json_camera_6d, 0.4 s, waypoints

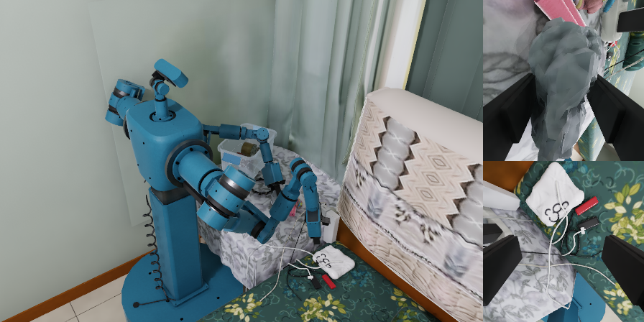R 286 276 1625, 21 72 66, -10 69 -72, 72. L 171 172 1982, 24 96 -13, 25 -19 -95, 44. Camera 1314, 0 -83 -56
{"right": {"position": [0.286, 0.276, 1.625], "rotation": [0.973, -0.081, -0.216, -0.102, 0.688, -0.718], "gripper": 0.072}, "left": {"position": [0.171, 0.172, 1.982], "rotation": [0.937, -0.200, 0.286, 0.250, -0.188, -0.950], "gripper": 0.044}}

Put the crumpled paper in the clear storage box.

{"right": {"position": [0.287, 0.276, 1.625], "rotation": [0.973, -0.081, -0.216, -0.102, 0.689, -0.717], "gripper": 0.072}, "left": {"position": [0.167, 0.112, 1.947], "rotation": [0.937, -0.194, 0.291, 0.255, -0.190, -0.948], "gripper": 0.036}}
